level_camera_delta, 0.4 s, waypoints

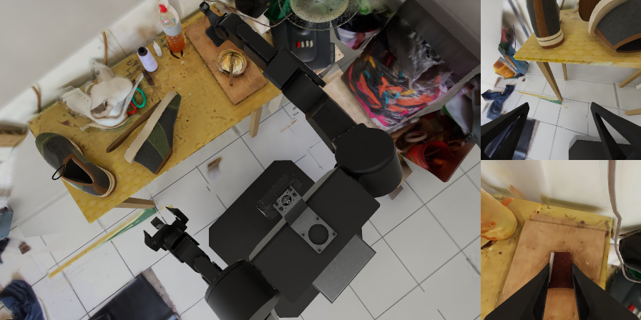R -98 1080 655, -39 85 36, 68 0 74, 35. L -278 1085 -27, -68 54 49, 65 14 75, 99. Base. Camera 1106, 0 99 16, 100 0 0

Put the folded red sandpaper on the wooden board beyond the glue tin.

R496500504500500500489 L500500501500500501500 B500500501
